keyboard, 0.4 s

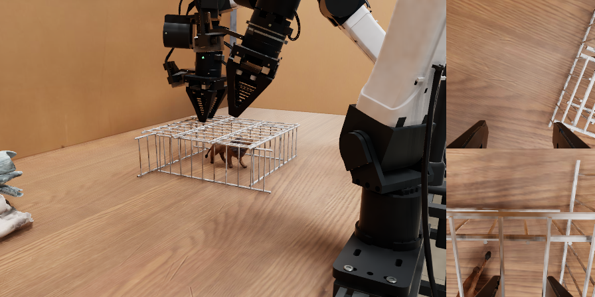R -37 151 901, -6 100 4, 49 0 87, 27. L 23 91 622, -34 94 6, 18 0 98, 42. Camera 243, 0 24 97, 100 0 0

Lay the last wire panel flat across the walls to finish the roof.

R> d1 f2 l1 x10
